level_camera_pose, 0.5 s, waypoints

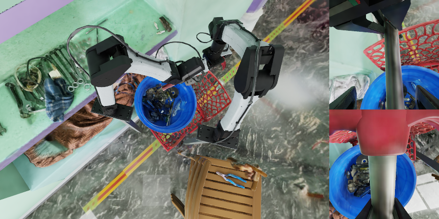R 253 679 426, 4 100 -3, 47 -5 -88, 20. L 165 661 382, 49 68 54, 44 34 -83, 65. Camera 1136, 2 97 26, 100 -2 0
R563670356504600497547495412020 L541665346549568554544534417065

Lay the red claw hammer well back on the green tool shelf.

R563667357504600500548498412000 L541666346549568554544534417066
